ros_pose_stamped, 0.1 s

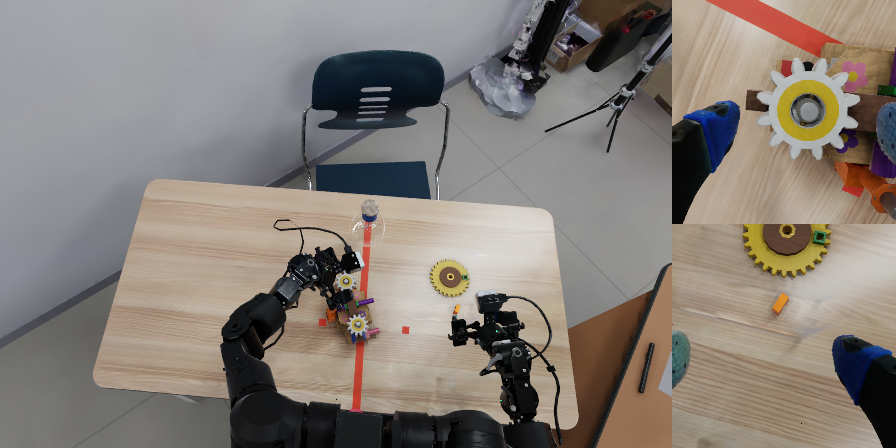R 302 -251 149, 62 15 -77, 24 -97 0, 77. L 377 53 87, 20 -46 -87, -91 -42 1, 75. Camera -28 50 1249, 44 3 -90, 9 -100 1
right_pose: {position: {x: 0.3017, y: -0.2511, z: 0.1492}, orientation: {x: -0.933, y: -0.114, z: -0.339, w: 0.040}}
right_gripper: {position: 0.0767}
left_pose: {position: {x: 0.3769, y: 0.0526, z: 0.0870}, orientation: {x: 0.815, y: -0.519, z: 0.216, w: 0.143}}
left_gripper: {position: 0.0747}

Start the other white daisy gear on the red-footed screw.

right_pose: {position: {x: 0.3019, y: -0.2509, z: 0.1492}, orientation: {x: -0.933, y: -0.114, z: -0.339, w: 0.040}}
right_gripper: {position: 0.0765}
left_pose: {position: {x: 0.3777, y: 0.0531, z: 0.0889}, orientation: {x: 0.842, y: -0.471, z: 0.226, w: 0.133}}
left_gripper: {position: 0.0752}
